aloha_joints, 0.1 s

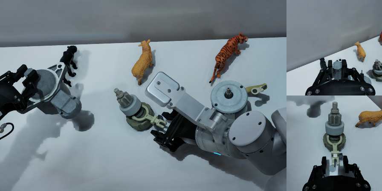R joints 53 30 -62 -62 36 21 40, 580 -60 42, 35 70 -62, 90 -45 0, 36. L joints -39 51 51 -93 -61 9 7, 620 184 180, 89 -40 -22, -41 -91 0, 21. Camera 299 -208 735, 43 25 -87, 11 -97 -22
[-0.676, 0.897, 0.888, -1.631, -1.068, 0.161, 0.125, 0.29, 0.933, 0.529, -1.088, -1.074, 0.631, 0.360, 0.694, 0.51]

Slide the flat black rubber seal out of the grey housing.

[-0.641, 0.875, 0.912, -1.562, -1.035, 0.088, 0.091, 0.00, 0.939, 0.521, -1.089, -1.060, 0.630, 0.357, 0.700, 0.00]
